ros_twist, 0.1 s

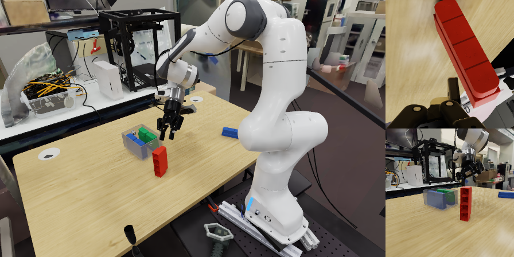R 402 181 137, -55 55 -63, -83 -39 39, 52. Camera -309 514 693, 70 -46 -55, -55 -84 0

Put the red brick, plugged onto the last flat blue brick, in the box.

twist: {linear: {x: -0.019, y: -0.002, z: -0.094}, angular: {x: 0.65, y: -0.51, z: 0.07}}
gripper: {position: 0.052}
